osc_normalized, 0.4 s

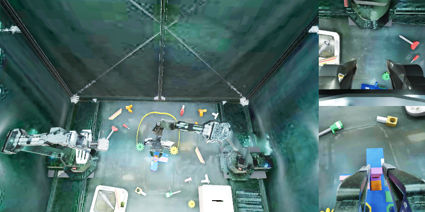R 8 19 93, -79 14 -60, 18 98 -1, 15. L 2 336 273, 1 -8 -100, 100 2 1, 52. Camera -226 20 1231, 44 -2 -90, 1 -100 2

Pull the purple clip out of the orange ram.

[0.001, 0.002, 0.009, 0.000, 0.000, 0.000, 1.00, 0.000, 0.000, 0.000, 0.000, 0.000, 0.000, -0.98]
